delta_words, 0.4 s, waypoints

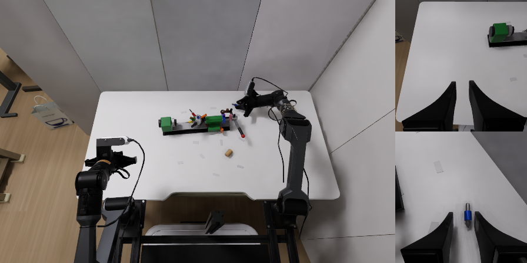R 217 988 669, -72 64 26, 34 0 94, 28. L -285 753 294, -4 77 64, 100 1 6, 17. Camera 1012, 0 89 46, 100 0 0

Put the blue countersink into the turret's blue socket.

R left 6 down 7 away 9 tipaway 1 cw 1 close 1 L right 0 tipaway 0 open 1
